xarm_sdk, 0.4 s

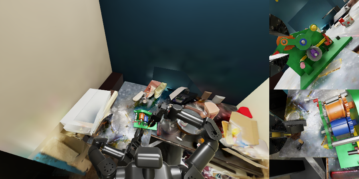R 373 -63 275, -14 38 -91, -43 -86 -29, 10. L 384 17 152, 92 -33 -21, 9 71 -70, 40. Camera -75 76 1192, 70 -1 -71, -2 -100 0
right.set_servo_cartesian([373.4, -63.0, 275.0, -162.6, 16.6, -21.3])
right.set_gripper_position(78)
left.set_servo_cartesian([383.9, 16.6, 152.5, -106.9, 42.8, -121.6])
left.set_gripper_position(326)

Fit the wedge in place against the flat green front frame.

right.set_servo_cartesian([385.1, -69.2, 258.7, -166.6, 12.4, -19.0])
right.set_gripper_position(0)
left.set_servo_cartesian([383.9, 16.6, 152.5, -107.0, 42.9, -121.7])
left.set_gripper_position(328)
